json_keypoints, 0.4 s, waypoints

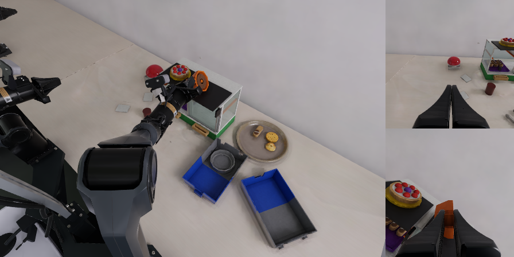R 449 -46 265, 97 24 0, 21 -81 55, 12. L 180 313 242, 97 4 -23, 4 -100 -1, 0. Camera 44 -403 698, 48 40 -78, 65 -76 0
{"right": {"points": [332.6, -75.4, 265.1, 445.7, -33.4, 255.9, 452.2, -59.0, 273.2]}, "left": {"points": [63.2, 308.5, 268.9, 180.3, 303.0, 241.7, 179.6, 323.0, 241.9]}}

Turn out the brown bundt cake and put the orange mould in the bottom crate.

{"right": {"points": [335.3, -80.3, 271.3, 448.9, -40.3, 269.5, 453.9, -59.3, 273.7]}, "left": {"points": [63.0, 308.5, 269.0, 180.2, 303.0, 241.9, 179.5, 323.0, 242.1]}}
